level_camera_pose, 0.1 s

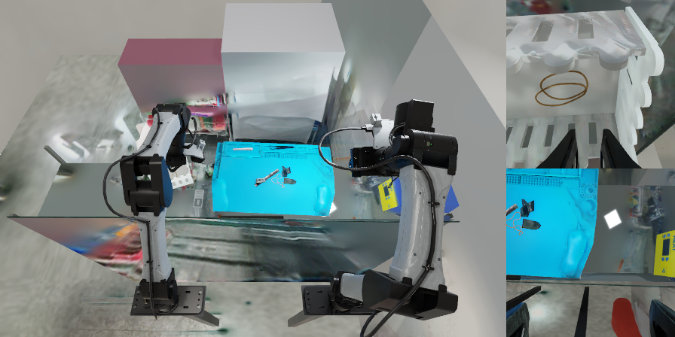R 288 580 380, -2 89 46, 100 1 3, 80. L -284 802 517, -29 95 -11, 28 -3 -96, 18. Camera 886, 0 84 54, 100 0 0
R572645345498589546600501503080 L429701379471595489528497404018

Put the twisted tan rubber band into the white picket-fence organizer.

R572645345498589546600501504080 L441693380481598494525499403018
